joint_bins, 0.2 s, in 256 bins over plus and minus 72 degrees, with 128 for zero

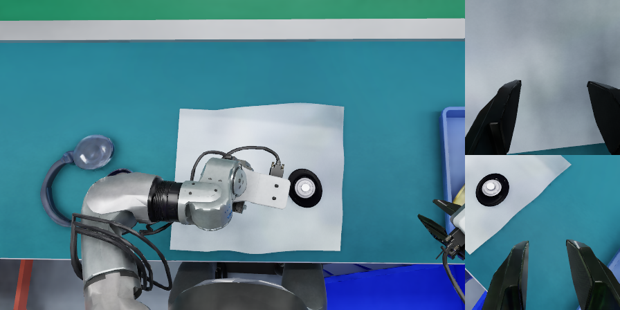R joints 38 -65 -34 -10 40 7 59, 171 -295 159, 50 49 -71, 69 -72 -1, 29. L joints -70 31 -71 -25 -12 83 -51, 198 11 76, -6 -20 -98, -99 17 3, 55. Camera 171 13 829, 12 3 -99, 4 -100 -2

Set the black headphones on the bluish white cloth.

128 128 128 128 128 128 128 92 142 161 138 107 125 118 128 151
